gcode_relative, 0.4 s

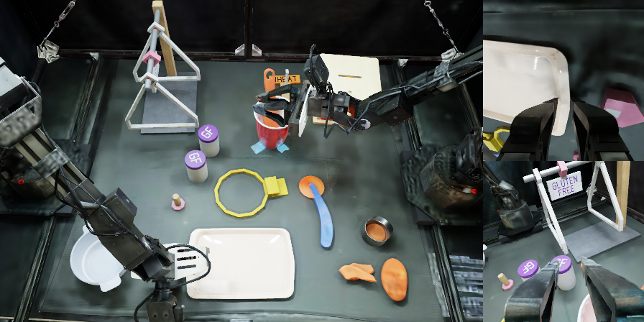R 109 -28 180, 25 96 -13, 94 -28 -20, 22. L -195 112 15, 18 -25 -95, -6 96 -26, 13. Camera -427 -3 812, 52 1 -85, 3 -100 0

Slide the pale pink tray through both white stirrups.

T1 G91 G1 X0.0 Y0.0 Z0.0 A0.0 B0.0 C0.0 S22.3
T2 G91 G1 X3.8 Y1.3 Z20.2 A-12.6 B-0.6 C0.3 S0.0
